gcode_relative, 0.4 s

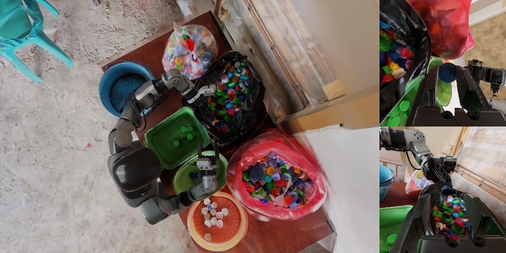R 293 -16 231, 44 89 7, 85 -44 29, 46. L 350 60 212, 22 -94 -25, -38 -32 87, 23. Camera 214 -11 1454, 4 6 -100, 88 -48 0

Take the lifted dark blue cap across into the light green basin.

T1 G91 G1 X0.0 Y0.0 Z0.0 A0.0 B0.0 C0.0 S45.7
T2 G91 G1 X-18.5 Y-19.8 Z18.0 A-15.2 B3.7 C-6.1 S0.0
